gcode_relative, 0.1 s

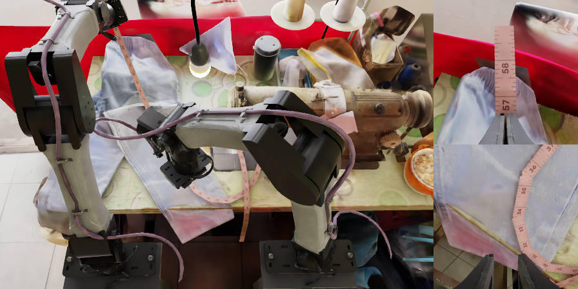R 186 55 98, -2 1 -100, 67 -74 -2, 17. L 595 263 251, 76 8 -65, 27 -94 20, 1. Camera -116 -2 835, 48 -2 -88, -2 -100 1

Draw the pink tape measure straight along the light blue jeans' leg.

T1 G91 G1 X0.0 Y0.0 Z0.0 A0.0 B0.0 C0.0 S17.8
T2 G91 G1 X0.0 Y0.0 Z0.0 A0.0 B0.0 C0.0 S0.0
